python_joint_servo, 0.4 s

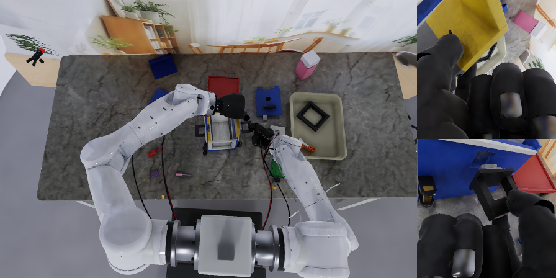R joints -84 -62 65 -96 79 39 -40, 482 -116 84, 79 61 -5, 5 1 100, 10, tips -2 -135 206, 2 -144 193, -25 -123 111, 3 -113 108, 6 -116 93. L joints 28 -59 -15 -82 82 -36 19, 481 -46 208, 2 -16 -99, 13 -98 16, 8, tips 25 146 191, 31 157 180, -4 137 98, 19 125 96, 23 129 78. Camera -14 32 1277, 34 2 -94, 4 -100 0
right.servo_j([-1.462, -1.081, 1.131, -1.671, 1.387, 0.672, -0.700])
right.gripper.move(0.010)
right.move_thumb(-0.002, -0.135, 0.206)
right.move_index(0.002, -0.144, 0.193)
right.move_middle(-0.025, -0.123, 0.111)
right.move_ring(0.003, -0.113, 0.108)
right.move_little(0.006, -0.116, 0.093)
left.servo_j([0.494, -1.027, -0.270, -1.427, 1.438, -0.627, 0.328])
left.gripper.move(0.008)
left.move_thumb(0.025, 0.146, 0.191)
left.move_index(0.031, 0.157, 0.180)
left.move_middle(-0.004, 0.137, 0.098)
left.move_ring(0.019, 0.125, 0.096)
left.move_little(0.023, 0.129, 0.078)

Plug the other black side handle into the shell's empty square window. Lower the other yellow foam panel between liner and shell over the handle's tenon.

right.servo_j([-1.511, -1.122, 1.162, -1.690, 1.422, 0.612, -0.735])
right.gripper.move(0.000)
right.move_thumb(-0.003, -0.134, 0.207)
left.gripper.move(0.000)
left.move_thumb(0.025, 0.145, 0.192)
